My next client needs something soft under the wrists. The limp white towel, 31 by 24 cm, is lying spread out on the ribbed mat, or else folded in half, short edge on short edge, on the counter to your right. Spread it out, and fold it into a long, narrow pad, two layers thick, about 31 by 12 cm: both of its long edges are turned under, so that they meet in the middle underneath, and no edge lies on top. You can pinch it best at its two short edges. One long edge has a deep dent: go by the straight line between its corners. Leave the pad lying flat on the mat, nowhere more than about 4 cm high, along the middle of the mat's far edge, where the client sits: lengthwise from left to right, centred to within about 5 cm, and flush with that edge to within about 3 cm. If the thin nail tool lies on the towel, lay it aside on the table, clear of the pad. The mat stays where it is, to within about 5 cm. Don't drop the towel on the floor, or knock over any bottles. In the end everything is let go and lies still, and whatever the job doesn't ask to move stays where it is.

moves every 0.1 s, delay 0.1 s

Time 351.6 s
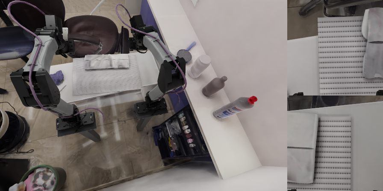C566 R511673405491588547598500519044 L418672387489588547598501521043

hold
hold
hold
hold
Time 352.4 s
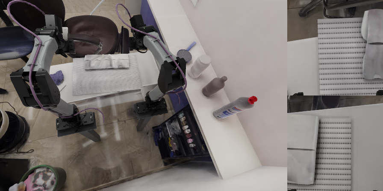C566 R511672405491587548598500519044 L418672387489587547598501521043

hold
hold
hold
hold
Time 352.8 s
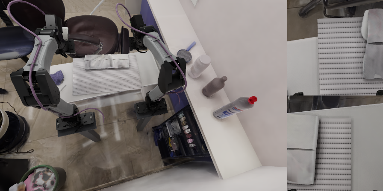C566 R511672405491587548598500519044 L418672387489588547598501521043

hold
hold
hold
hold
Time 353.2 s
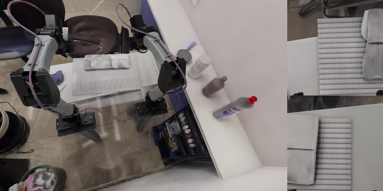C566 R511672405491587548598500519044 L418672387489588547598501521043

done
